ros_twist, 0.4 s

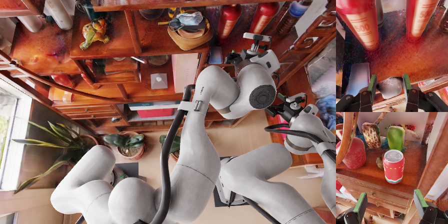R 338 -530 139, 83 30 -47, 34 -94 0, 83. L 427 -303 410, 79 -15 -60, -20 -98 -2, 50. Camera -38 1 1122, 32 -1 -95, -6 -100 -1

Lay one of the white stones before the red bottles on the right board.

right_twist: {linear: {x: 0.000, y: 0.000, z: 0.000}, angular: {x: 0.00, y: 0.00, z: 0.00}}
right_gripper: {position: 0.082}
left_twist: {linear: {x: 0.096, y: -0.118, z: -0.104}, angular: {x: 0.00, y: -0.02, z: -0.08}}
left_gripper: {position: 0.010}
